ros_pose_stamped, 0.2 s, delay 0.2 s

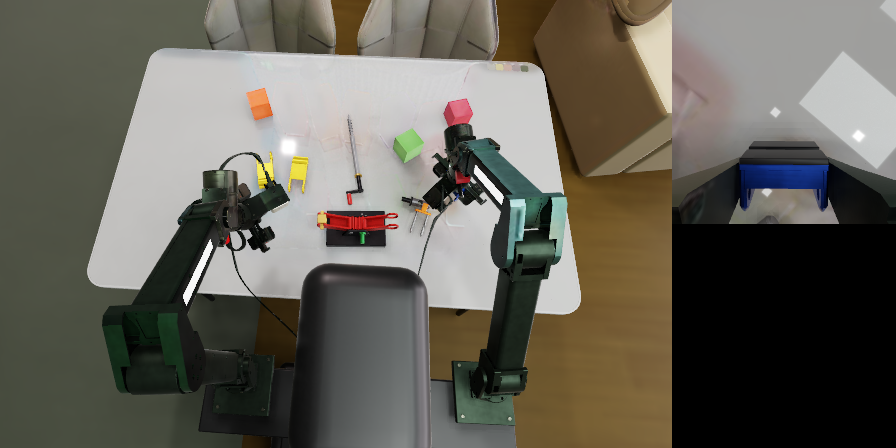R 484 -253 56, 16 -21 -96, -79 -62 0, 55. L 348 245 151, 37 -19 -91, 82 53 23, 65. Camera 46 49 949, 34 2 -94, 3 -100 -1
right_pose: {position: {x: 0.4838, y: -0.2534, z: 0.0564}, orientation: {x: 0.891, y: -0.433, z: 0.119, w: 0.060}}
right_gripper: {position: 0.0546}
left_pose: {position: {x: 0.3476, y: 0.2449, z: 0.1511}, orientation: {x: 0.486, y: 0.847, z: 0.011, w: 0.214}}
left_gripper: {position: 0.0653}

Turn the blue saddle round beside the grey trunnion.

right_pose: {position: {x: 0.4819, y: -0.2518, z: 0.0390}, orientation: {x: 0.896, y: -0.434, z: 0.080, w: 0.040}}
right_gripper: {position: 0.0137}
left_pose: {position: {x: 0.3475, y: 0.2449, z: 0.1510}, orientation: {x: 0.486, y: 0.848, z: 0.010, w: 0.213}}
left_gripper: {position: 0.0654}
